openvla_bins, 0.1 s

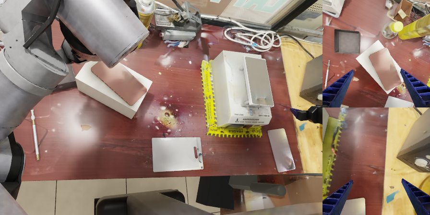R 545 0 823, -12 -29 95, 99 -10 9, 103. L -152 -132 514, -28 -12 95, 90 -39 22, 98. Camera 717, 27 -27 -93

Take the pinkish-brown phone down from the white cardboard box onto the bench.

125 144 130 112 127 126 255 132 133 136 122 126 113 241
